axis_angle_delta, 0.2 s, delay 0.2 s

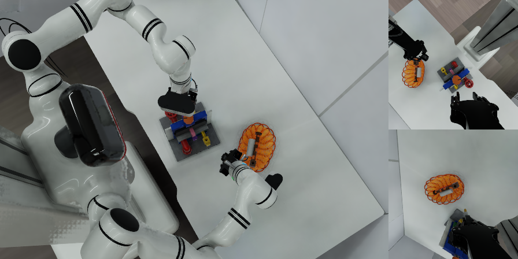R 347 -149 120, 6 47 -88, -88 -39 -27, 14. L 307 62 214, 0 -1 -100, -73 68 0, 43. Camera 144 -314 1347, 13 24 -96, 87 -49 -1

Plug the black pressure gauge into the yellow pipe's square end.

right position: -0.9 4.1 0.1; rotation: 0.40 0.51 -0.76 17.2; gripper: 0.0
left position: 0.0 0.0 0.0; rotation: -0.13 -0.42 0.90 0.1; gripper: 4.3
